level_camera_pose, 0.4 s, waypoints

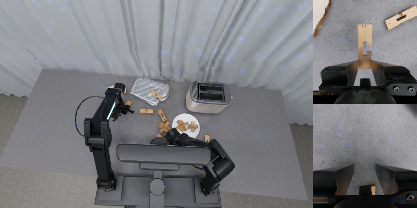R 124 1017 106, -8 99 -13, -82 -14 -55, 39. L -201 937 354, 0 100 1, 87 1 -49, 27. Camera 1054, 1 92 39, 100 -1 0
R531754276492599487418486445039 L450734339500600501587501451027

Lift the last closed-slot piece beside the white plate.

R518753289488598516420499441039 L450734338500600501587501451015
